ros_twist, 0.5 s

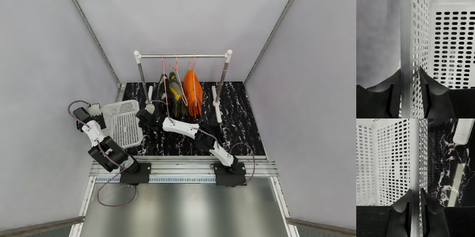R 264 279 159, 55 58 -60, 19 -78 -59, 12. L 251 532 154, 59 22 -77, 25 -96 -9, 23. Camera -171 7 963, 50 2 -86, 1 -100 -2

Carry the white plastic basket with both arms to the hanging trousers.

right_twist: {linear: {x: 0.000, y: -0.002, z: -0.002}, angular: {x: -0.03, y: 0.02, z: 0.01}}
right_gripper: {position: 0.006}
left_twist: {linear: {x: 0.000, y: -0.002, z: 0.010}, angular: {x: 0.00, y: 0.00, z: 0.00}}
left_gripper: {position: 0.018}
